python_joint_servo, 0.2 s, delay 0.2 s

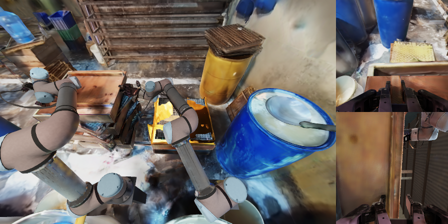R joints 119 -23 21 -12 42 -79, 692 440 1027, 21 97 15, -2 -15 99, 44. L joints 121 -69 77 -117 -60 126, 471 919 1067, -2 56 -83, 100 2 -1, 23. Camera -109 -3 1724, 62 4 -78, 4 -100 -2
right.servo_j([2.085, -0.397, 0.366, -0.201, 0.727, -1.371])
right.gripper.move(0.044)
left.servo_j([2.109, -1.208, 1.348, -2.038, -1.052, 2.194])
left.gripper.move(0.023)

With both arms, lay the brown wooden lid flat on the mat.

right.servo_j([2.086, -0.394, 0.360, -0.198, 0.728, -1.372])
right.gripper.move(0.004)
left.gripper.move(0.000)
